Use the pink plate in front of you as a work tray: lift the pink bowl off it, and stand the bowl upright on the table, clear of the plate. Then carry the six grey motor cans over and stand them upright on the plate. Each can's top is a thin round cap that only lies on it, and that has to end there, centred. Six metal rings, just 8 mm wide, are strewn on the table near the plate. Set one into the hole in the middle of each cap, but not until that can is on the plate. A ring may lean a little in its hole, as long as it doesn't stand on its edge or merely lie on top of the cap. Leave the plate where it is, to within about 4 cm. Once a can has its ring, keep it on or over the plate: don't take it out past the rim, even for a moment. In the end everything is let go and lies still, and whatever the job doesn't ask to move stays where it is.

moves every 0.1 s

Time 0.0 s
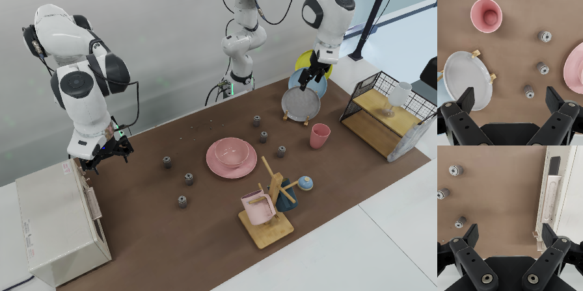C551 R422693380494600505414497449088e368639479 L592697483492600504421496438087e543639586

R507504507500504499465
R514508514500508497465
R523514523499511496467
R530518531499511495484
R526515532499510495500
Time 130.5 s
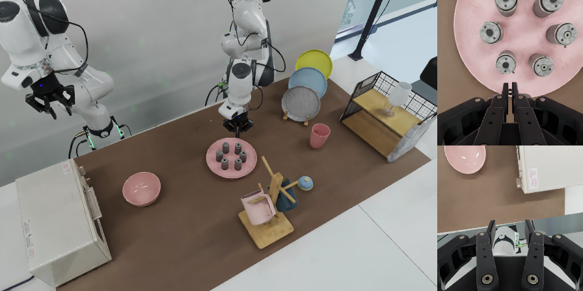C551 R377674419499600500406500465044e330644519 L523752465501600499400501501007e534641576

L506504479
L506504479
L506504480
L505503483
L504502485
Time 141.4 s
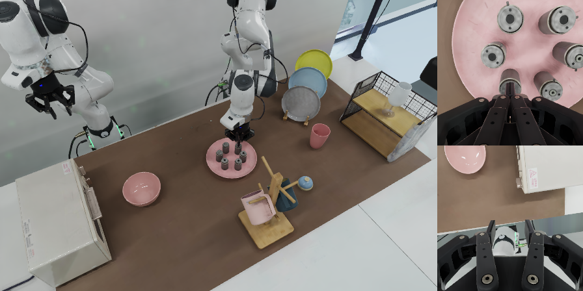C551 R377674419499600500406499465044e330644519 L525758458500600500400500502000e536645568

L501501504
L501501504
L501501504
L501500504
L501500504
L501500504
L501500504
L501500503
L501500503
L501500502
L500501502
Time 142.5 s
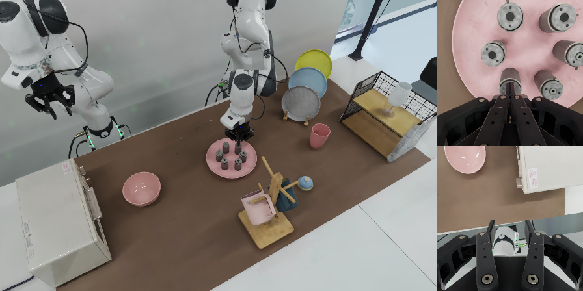C551 R377674419499600500406499465044e330644519 L525758459500600500400500503000e536644568

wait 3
L500493501
L500485501
L494480511
L487476521
L478477531
L472480538
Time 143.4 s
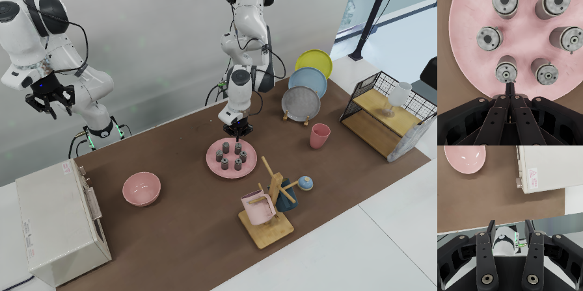C551 R377674419499600500406499465044e330644519 L523756465501600501400501503000e534642573

L471483539
L470486540
L470487539
L471488535497499502500
L471489534497499502500
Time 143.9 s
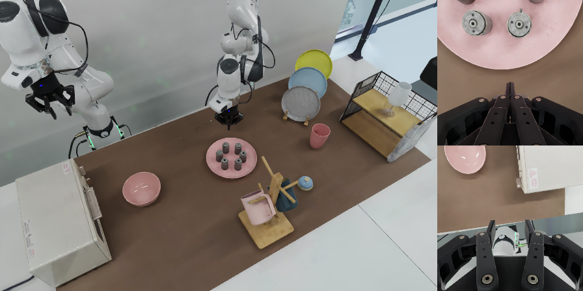C551 R377674419499600500406499465044e330644519 L513755481502600503400502503000e530639586

L470490534496500502500
L470490532496500503500
L469494532496500503525
L469498533497499502525
L471501530497499502523
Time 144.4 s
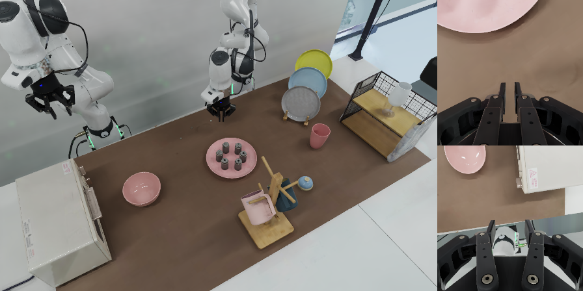C551 R377674419499600500406499465044e330644519 L505757495502600503400502503019e527638598

L471505528497500502511
L473507524496500503500
L475507520496500503500
L479502512496499503500
L481499508497499503500
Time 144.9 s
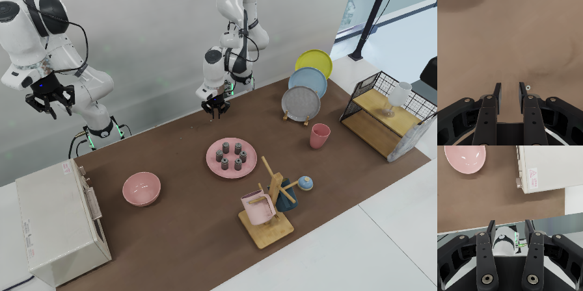C551 R377674419499600500406499465044e330644519 L499763505503600503400503503025e525638603

L481497505497500503500
L481496504497500503500
L481496503497500503500
L482495502497500503500
L483492499497500503500
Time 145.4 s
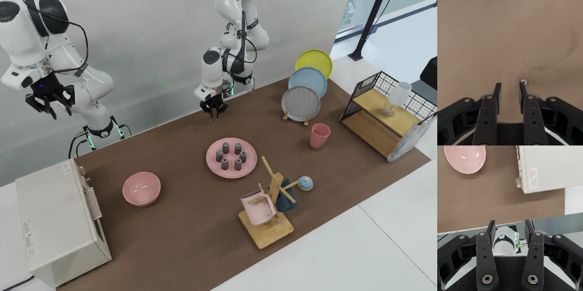C551 R377674419499600500406499465044e330644519 L497766509503600503400503503025e525638604

L483492499496500503500
L483492499496500503500
L482493500497500503500
L483493500497500503500
L484491498497500503500
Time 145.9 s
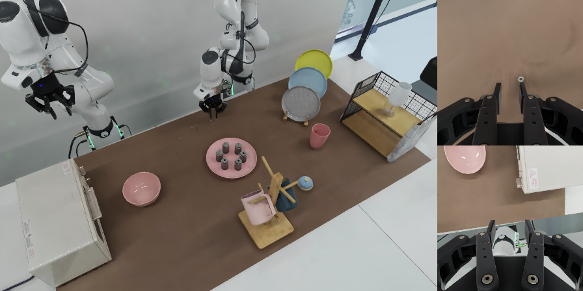C551 R377674419499600500406499465044e330644519 L496768511503600503400503503025e525638605

L485490496497500503500
L486488495497500503500
L486488494497499503500
L486488494497499503500
L486488494497500503500
L487489495497500503500
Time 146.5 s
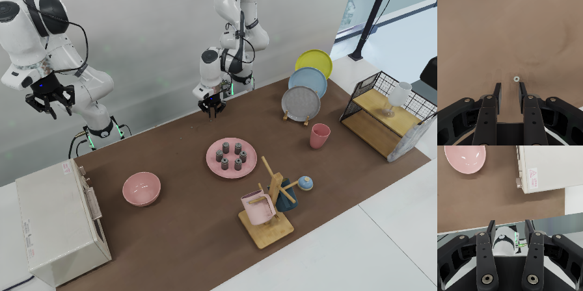C551 R377674419499600500406499465044e330644519 L494767511502600501400502502025e525638606

L491491496
L495494497
L498498497
L499501498
L500502499
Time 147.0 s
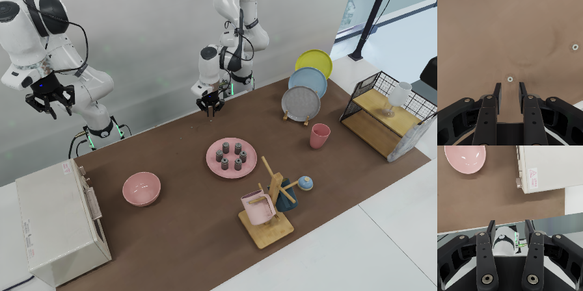C551 R377674419499600500406499465044e330644519 L493764510500600499400500502025e524638608

L500502499
L500502499
L500502499
L500502499
L500502499
L500502499
L500502499
L500502499
hold
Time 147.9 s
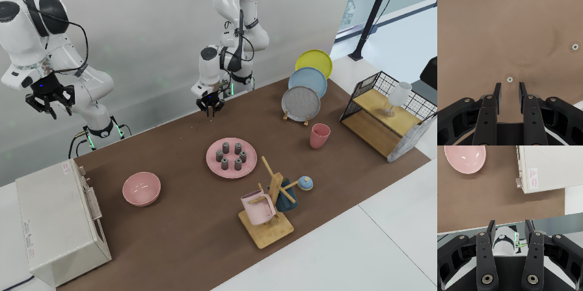C551 R377674419499600500406499465044e330644519 L492765510500600499400500503025e524638607

hold
hold
hold
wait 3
L501507502
L502512502
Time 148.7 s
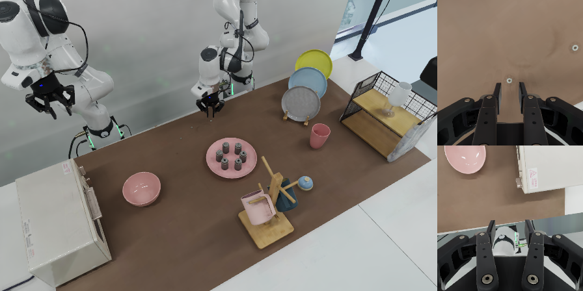C551 R377674419499600500406500465044e330644519 L492765510500600500400500502025e524638606

L502517503
L502516502
L502516501
L502515500
L502514499
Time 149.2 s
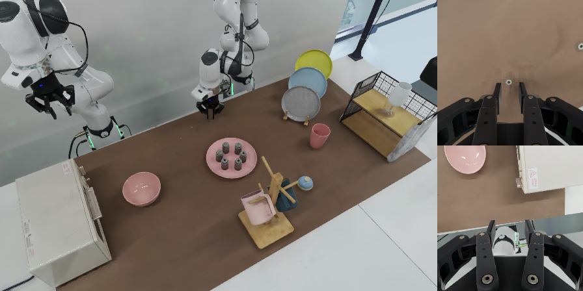C551 R377674419499600500406500465044e330644519 L492769510499600502400499502025e525638603

L503513499
L503513500
L503511500497501498500
L503510500497501498500
L502509499497501498500
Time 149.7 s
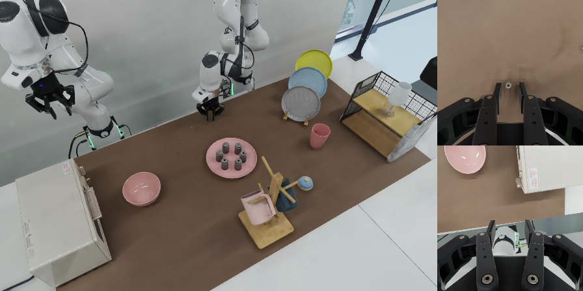C551 R377674419499600500406500465044e330644519 L492772510498600502400498502025e525638600

L502508497497501498500
L503507498497501498500
L503506498497501498500
L503505498497501498500
L503504498497501497500
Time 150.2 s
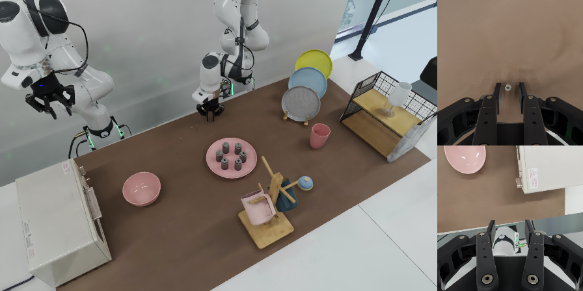C551 R377674419499600500406500465044e330644519 L492773510498600502400498502025e525638599

L503504498497501497500
L502504500
L502503501
L501502501
hold
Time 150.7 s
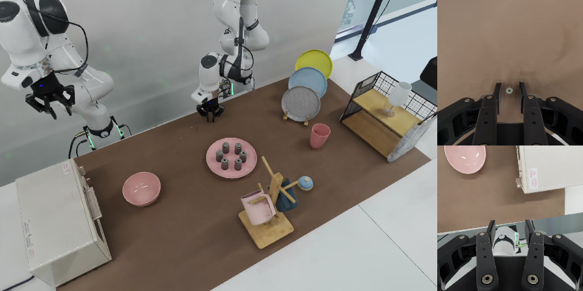C551 R377674419499600500406500465044e330644519 L492774509500600500400500503025e524638599

L501501501
L501501501
L501501501
L501501502
L501501502
L501501502
L501501502
L501501502
L501501502500500500475
L501501502500500500475
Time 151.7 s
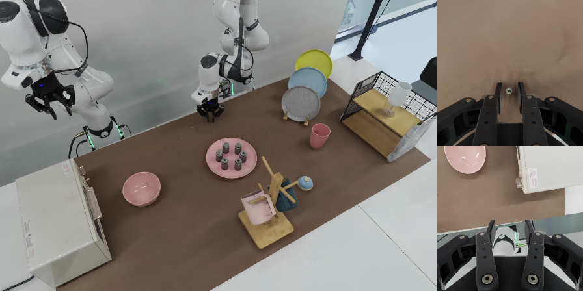C551 R377674419499600500406500465044e330644519 L492774509500600499400500503015e524638599

L501500502501500500477
L501499503501500500492
L501499502501500500493
L501499502501500500493
L501499502
L501499502
L501499502
L501499502
L502489501
L503480499
L508467491
L512454482
L519444468
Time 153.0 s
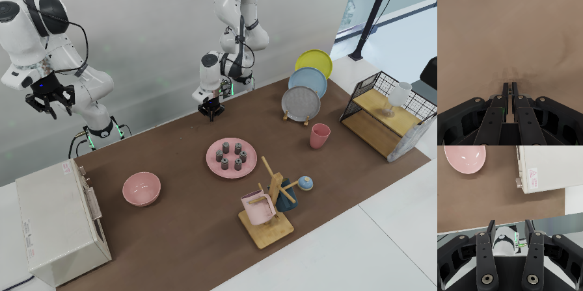C551 R377674419499600500406500465044e330644519 L494769506501600500400501501007e525638600

L525440459
L527448457
L526457458
L522467462
L519477461502502501493
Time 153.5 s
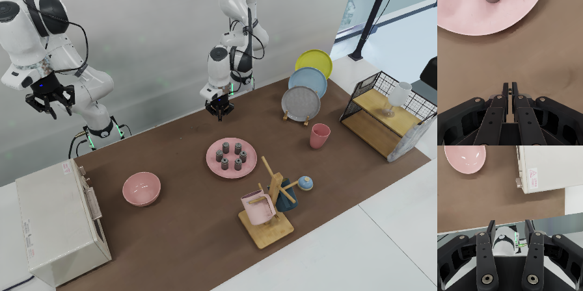C551 R377674419499600500406500465044e330644519 L505754492502600497400502500007e526638599

L518484459503503502493
L518489458503503502493
L520492455504503502493
L521494454504503502493
L521494455504502502493
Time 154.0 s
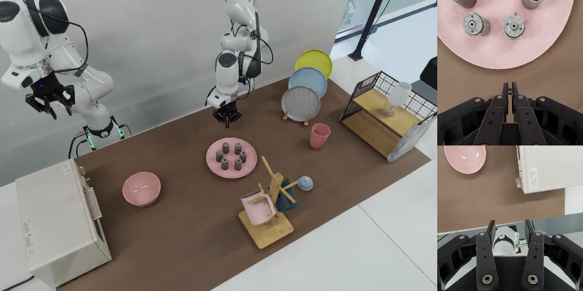C551 R377674419499600500406500465044e330644519 L513752478502600497400502501007e529639588

L521495454503502502493
L522495454503503502493
L522495455503503501493
L522496456503503501493
L521496458503503501493
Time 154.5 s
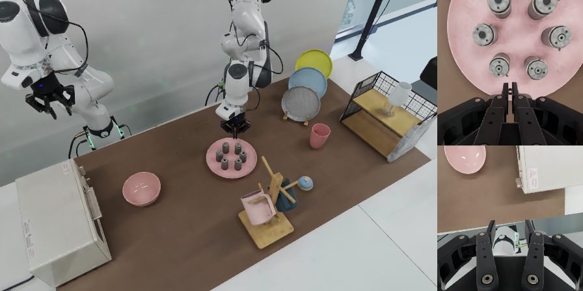C551 R377674419499600500406500465044e330644519 L522753463501600498400501501007e534642575

L519497462503503501493
L514495472503502501493
L512495476502502501493
L510494480502503501493
L510493482502503500493
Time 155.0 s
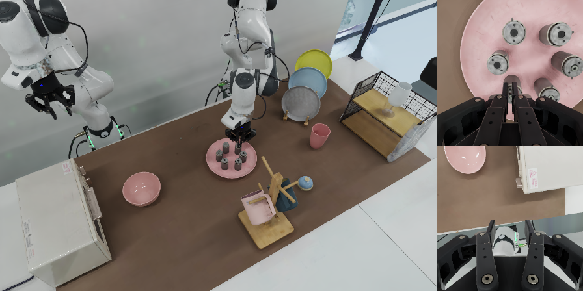C551 R377674419499600500406500465044e330644519 L526755454500600498400500500007e537645567

L511492484502503500493
L510493485502503500493
L508492489502502500493
L508493489502502500493
L508493489502502500493
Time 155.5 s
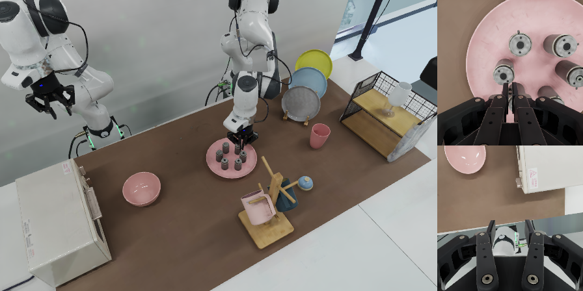C551 R377674419499600500406500465044e330644519 L528755450500600498400500500007e538647564

L509493489502503500493
L509493489502503500493
L507492491503503500493
L506492493503502500493
L505491495502502500493
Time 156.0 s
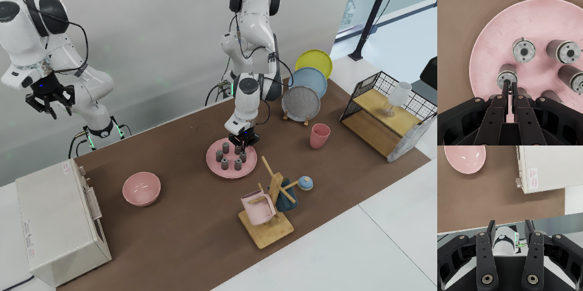C551 R377674419499600500406500465044e330644519 L529756448500600498400500501007e539648562

L505491496
L505491497
L505491497
L504492497
L501495497
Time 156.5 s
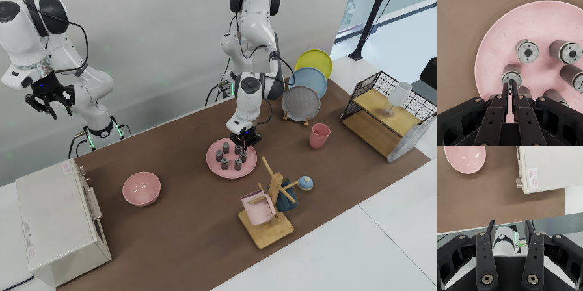C551 R377674419499600500406500465044e330644519 L531754448500600499400501502007e539648561

L498498498
L497501499
L497502500
L498502501
hold
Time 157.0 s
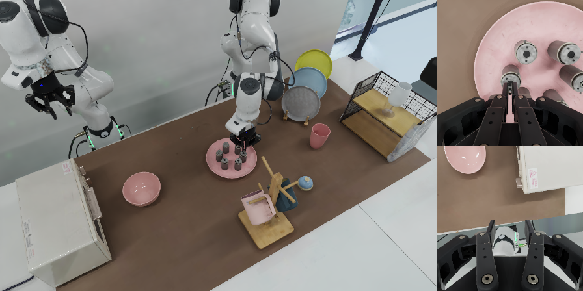C551 R377674419499600500406500465044e330644519 L530754447501600500400501503007e539648561

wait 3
L499502500
L499505500
L499508500
L499511500
L499511500
L499510500
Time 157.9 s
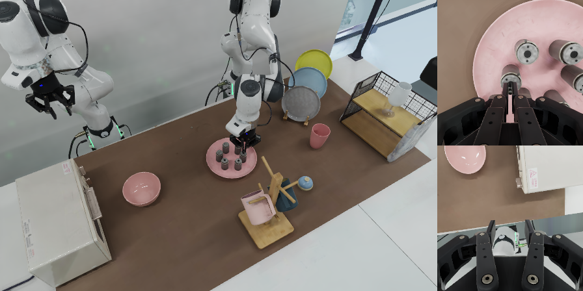C551 R377674419499600500406500465044e330644519 L530756448500600501400500503007e539649560

L499508499
L499506499
L499504500
L500503500
L500503500
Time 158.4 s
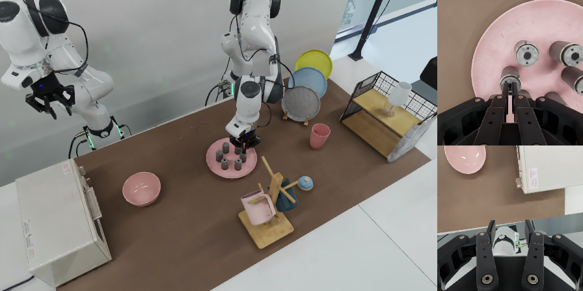C551 R377674419499600500406500465044e330644519 L530757447500600501400500503007e539649559

L500503501
L500503502
L500501502
hold
L500498501
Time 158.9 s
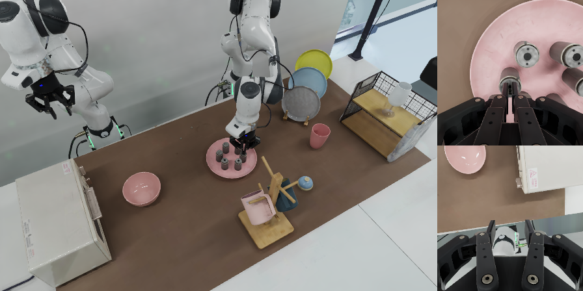C551 R377674419499600500406500465044e330644519 L530758447500600500400500503007e539649559

L500498501
L501498501
L501498501
L501498501
L500498501500500500514
L500498501500500500506
L500498501500500500506
L500498501
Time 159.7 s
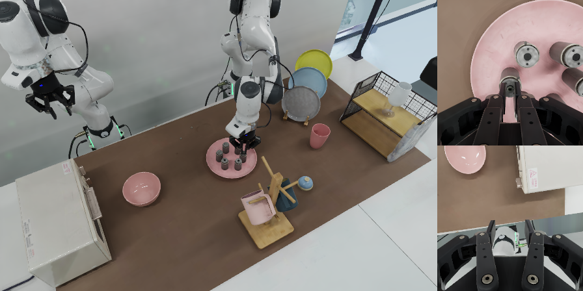C551 R377674419499600500406500465044e330644519 L530758447500600500400500503013e539649559

hold
hold
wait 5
L500497501
L500494501
L500493501
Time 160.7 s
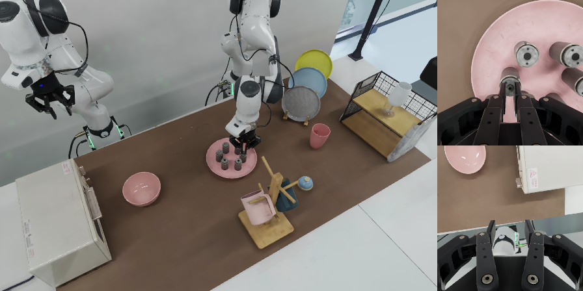C551 R377674419499600500406500465044e330644519 L530757447500600499400500503013e539649560

L500493502
L500496502
L500498501
L499501501501500500486
L499503501501500500486
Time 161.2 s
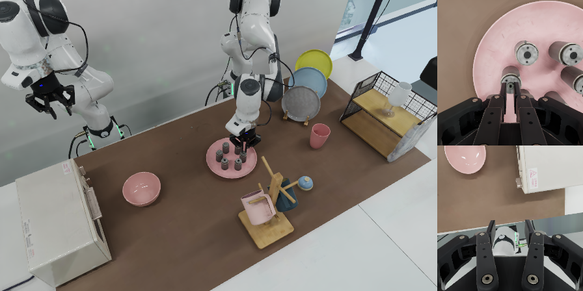C551 R377674419499600500406500465044e330644519 L530756447500600499400500503006e539648561

L499505501501500500488
L499506500
L499507500
L499508499
L500507498
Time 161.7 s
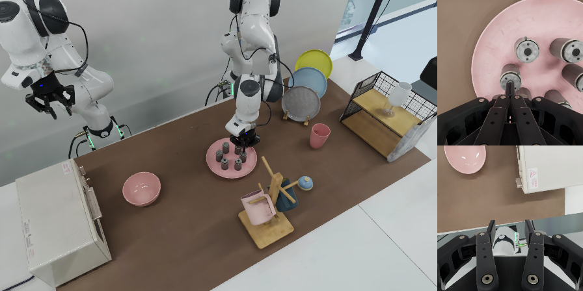C551 R377674419499600500406500465044e330644519 L530757449500600500400500503000e539648561

L500506496
L500504495
L500504495
L500504495
L500504495
L500504495
L500504495
L499504496
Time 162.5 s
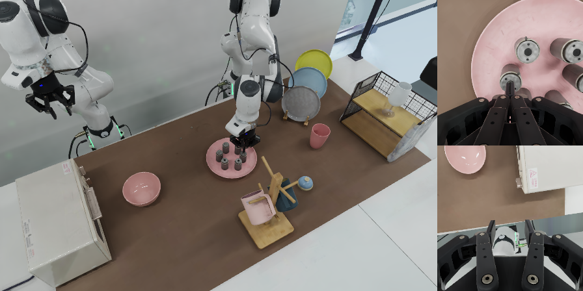C551 R377674419499600500406500465044e330644519 L530757449500600500400500503000e539648561

L499504496
L500502497
L500500497
L500499498
L500499498
L500499498
L500499498
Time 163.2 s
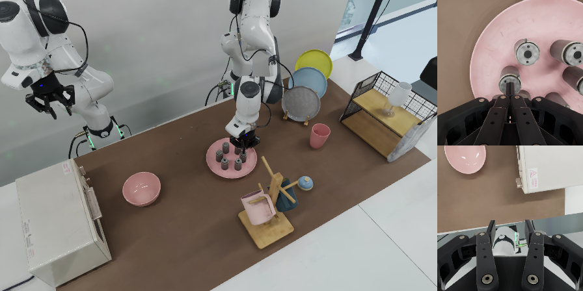C551 R377674419499600500406500465044e330644519 L530758448500600500400500503000e539649560

hold
hold
hold
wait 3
L500492502
L500484502
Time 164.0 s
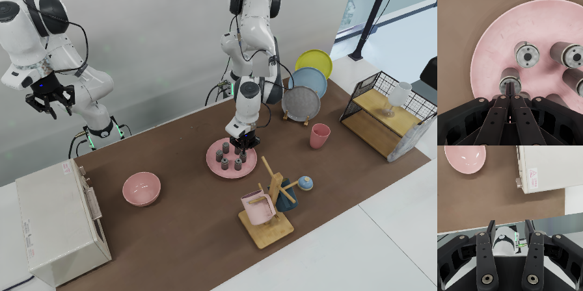C551 R377674419499600500406500465044e330644519 L530758447500600500400500503000e539649560

L490480511
L478477520
L468481531
L461485539
L460491546
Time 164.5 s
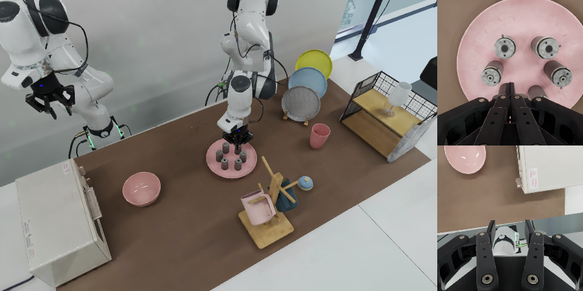C551 R377674419499600500406500465044e330644519 L521753451501600500400501503000e536647563

L473494540
L474496540
L473496539
L467497541499499503500
L473497534498499503500
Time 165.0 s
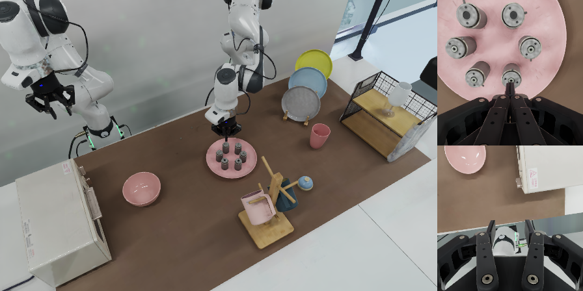C551 R377674419499600500406500465044e330644519 L510752461502600502400502504000e533644570

L472497535498499502500
L471497537498499502500
L467498541
L475498534498499502500
L474499535498499502525
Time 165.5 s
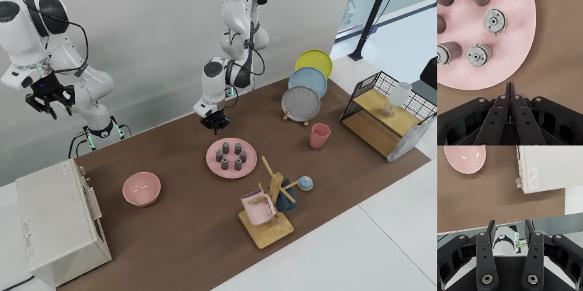C551 R377674419499600500406500465044e330644519 L499752470502600502400502504001e530641576

L473500536498498502525
L468501540498498502523
L476501533498499502511
L476504534
L476508534
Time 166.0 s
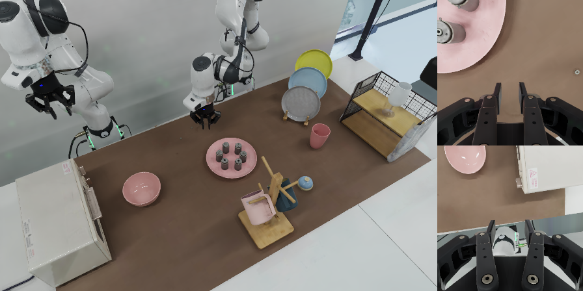C551 R377674419499600500406500465044e330644519 L488753479502600501400502504025e527640581

L472512538498498502500
L479510531
L479512532
L481513530
L481515530
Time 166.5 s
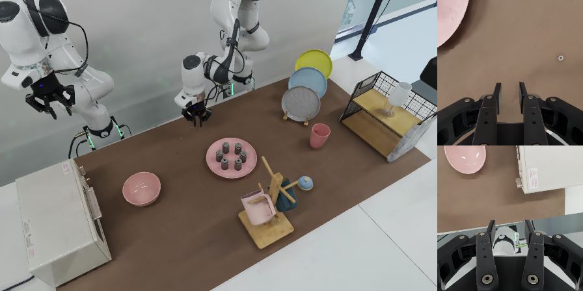C551 R377674419500600500406500465044e330644519 L478758487501600501400501504025e525640583

L487512525
L489510523
L491509520
L492508519
L493508518
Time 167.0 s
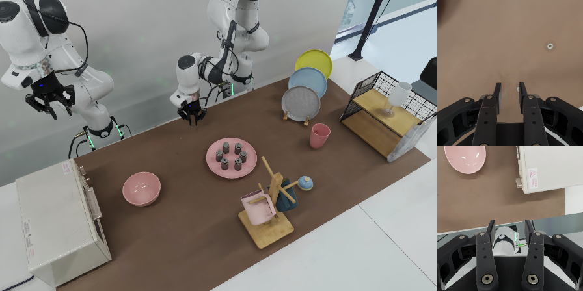C551 R377674419500600500406500465044e330644519 L472762492501600501400501504025e524640583

L494507516
L497505513
L497505512
L497505512
L496506513
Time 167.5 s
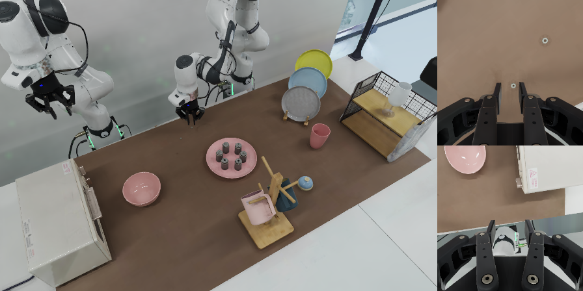C551 R377674419500600500406500465044e330644519 L470763495501600501400501503025e524640584

L496507514
L497506512
L499505510
L501504508
L502504507
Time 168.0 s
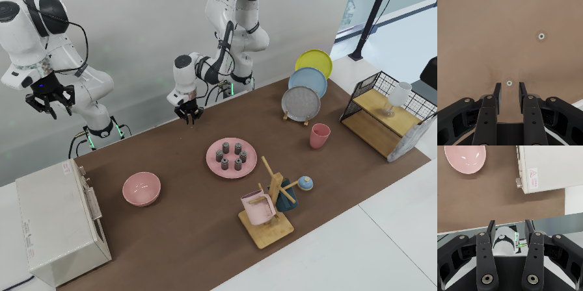C551 R377674419500600500406500465044e330644519 L469764496501600500400501503025e524640584

L502504507
L502503507
L502500506
L502497504
L503495502
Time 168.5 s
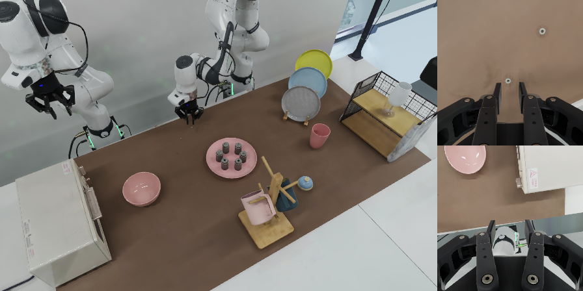C551 R377674419500600500406500465044e330644519 L468766498500600500400500502025e524640585

L503495500
L502497500
hold
hold
hold
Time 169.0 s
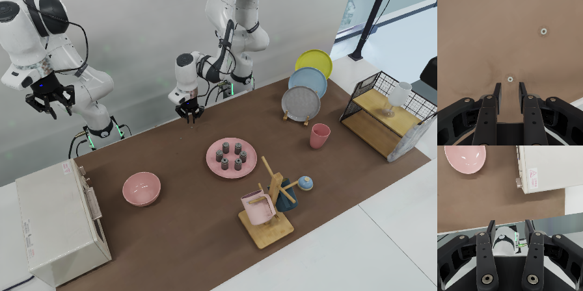C551 R377674419500600500406500465044e330644519 L469764498500600499400500502025e524639587

hold
hold
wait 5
L500509500
L500515501
L500519501
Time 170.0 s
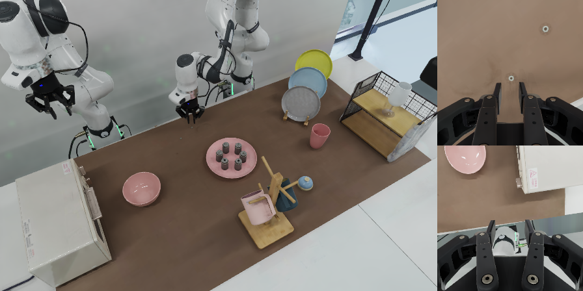C551 R377674419500600500406500465044e330644519 L470766499500600500400500502025e524639586

L499517499
L499516497
L499515495
L499514495
L499513495
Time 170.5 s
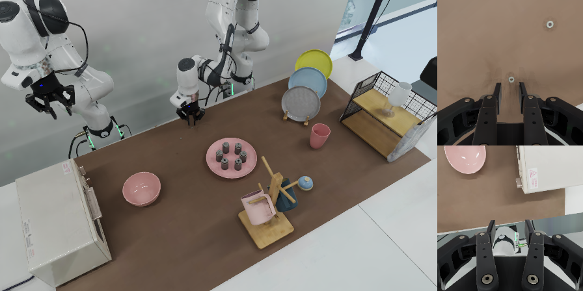C551 R377674419500600500406500465044e330644519 L469770500499600501400499502025e524640583

L499513495
L500511494
L500510494
L499509493
L498509492
